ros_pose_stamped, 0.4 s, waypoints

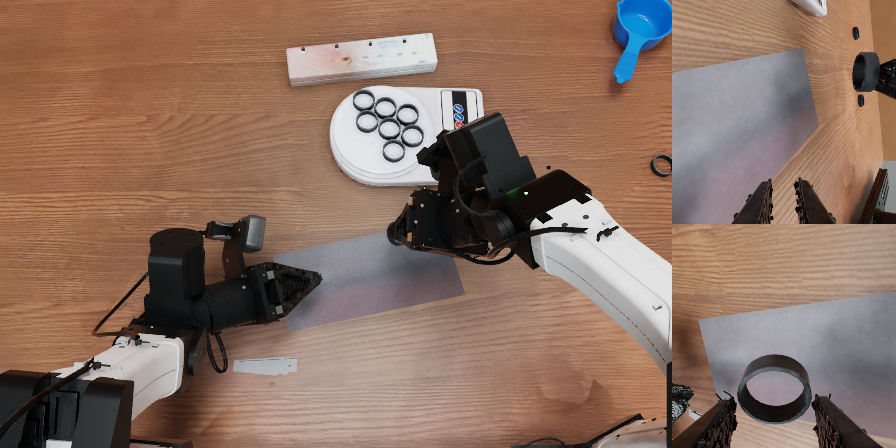R 290 -36 95, 15 53 -84, 1 -85 -53, 31. L 237 88 71, 33 -84 -44, -14 -50 85, 9. Camera 21 46 901, 33 1 -94, -2 -100 -1
right_pose: {position: {x: 0.2900, y: -0.0356, z: 0.0950}, orientation: {x: -0.958, y: 0.017, z: -0.073, w: 0.276}}
right_gripper: {position: 0.0306}
left_pose: {position: {x: 0.2371, y: 0.0884, z: 0.0711}, orientation: {x: 0.847, y: 0.023, z: 0.182, w: 0.499}}
left_gripper: {position: 0.0088}

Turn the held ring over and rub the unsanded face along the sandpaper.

right_pose: {position: {x: 0.2918, y: -0.0437, z: 0.0620}, orientation: {x: -0.987, y: -0.134, z: -0.034, w: 0.085}}
right_gripper: {position: 0.0000}
left_pose: {position: {x: 0.2114, y: 0.1052, z: 0.0333}, orientation: {x: 0.878, y: 0.191, z: 0.097, w: 0.429}}
left_gripper: {position: 0.0000}
